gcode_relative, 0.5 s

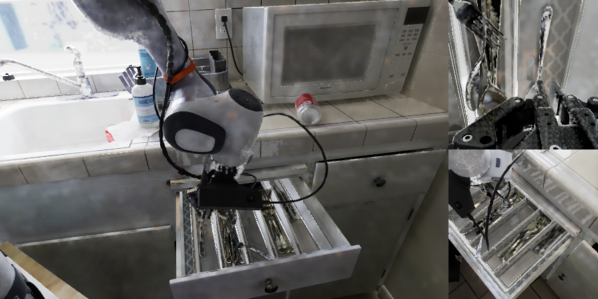R 396 -125 -155, -2 32 -95, -61 75 26, 13. Camera 13 -414 311, 75 44 -50, 48 -87 -4

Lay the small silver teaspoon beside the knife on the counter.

G91 G1 X-0.4 Y15.2 Z-43.0 A-2.1 B-1.6 C-1.3 S12.9
